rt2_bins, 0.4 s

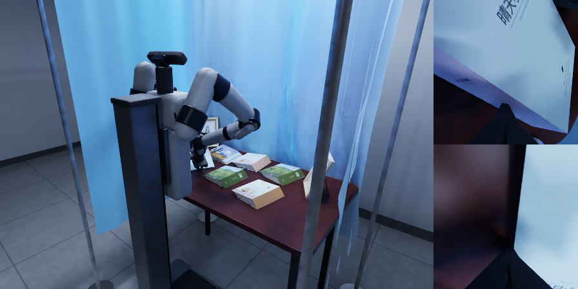R 298 134 12, 35 25 -90, 43 81 39, 0. L 367 258 71, -43 -18 -89, -86 -22 46, 0. Camera -636 -760 626, 72 60 -34, 64 -77 0

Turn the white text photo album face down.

0 128 127 128 133 127 127 255 126 124 134 129 130 127 255
